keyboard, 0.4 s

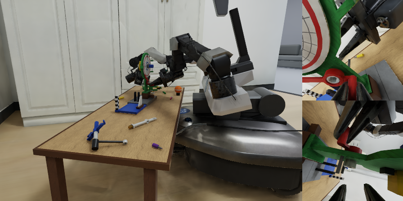R -70 167 1167, 6 8 -99, 24 -97 -7, 28. L 4 200 1156, -92 40 -5, 24 63 74, 12. Camera 600, 0 25 97, 100 0 0

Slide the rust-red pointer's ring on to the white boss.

L> a5 f1 x12
